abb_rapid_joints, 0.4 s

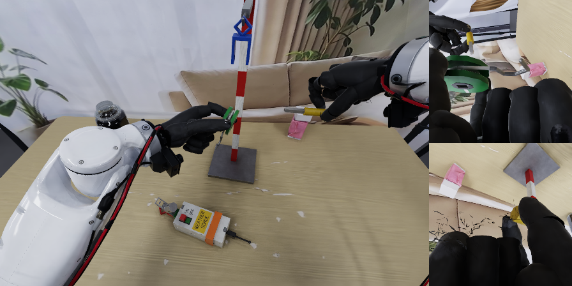R joints -60 -41 80 -116 -36 5 64, 488 -234 361, 4 49 -87, -100 10 1, 15, tips 14 -137 198, 21 -149 187, -4 -128 129, 4 -129 100, 23 -132 101. L joints 74 -72 -70 -111 -6 33 -26, 454 -36 353, -16 -96 23, 83 -25 -49, 48, tips -27 127 200, -12 185 193, -21 139 96, -6 135 87, 10 128 81. Camera 161 -12 621, 68 1 -74, 0 -100 -1
T_ROB_R: MoveAbsJ [-60.0,-41.3,79.6,-116.2,-35.5,5.1,63.7], vmax, fine, tool0;
T_ROB_R: g_MoveTo 14.6;
T_ROB_R: Set_thumb [14.4,-137.2,198.1];
T_ROB_R: Set_index [20.5,-149.4,187.4];
T_ROB_R: Set_middle [-4.1,-128.2,128.6];
T_ROB_R: Set_ring [4.4,-128.6,100.2];
T_ROB_R: Set_little [23.4,-131.8,101.2];
T_ROB_L: MoveAbsJ [74.1,-72.0,-69.6,-110.5,-5.7,32.8,-26.4], vmax, fine, tool0;
T_ROB_L: g_MoveTo 47.9;
T_ROB_L: Set_thumb [-27.1,126.8,200.0];
T_ROB_L: Set_index [-11.6,184.6,193.3];
T_ROB_L: Set_middle [-20.7,138.6,96.1];
T_ROB_L: Set_ring [-5.9,135.0,86.9];
T_ROB_L: Set_little [10.5,127.7,80.7];

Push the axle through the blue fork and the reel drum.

T_ROB_R: MoveAbsJ [-43.6,-46.5,72.8,-113.4,-37.7,10.3,73.5], vmax, fine, tool0;
T_ROB_R: g_MoveTo 0.0;
T_ROB_R: Set_thumb [14.2,-137.0,198.3];
T_ROB_R: Set_index [20.5,-149.6,187.5];
T_ROB_L: MoveAbsJ [78.6,-79.8,-70.9,-113.8,-6.1,35.9,-17.8], vmax, fine, tool0;
T_ROB_L: g_MoveTo 0.0;
T_ROB_L: Set_thumb [-27.7,127.0,200.0];
T_ROB_L: Set_index [-11.7,184.8,193.4];
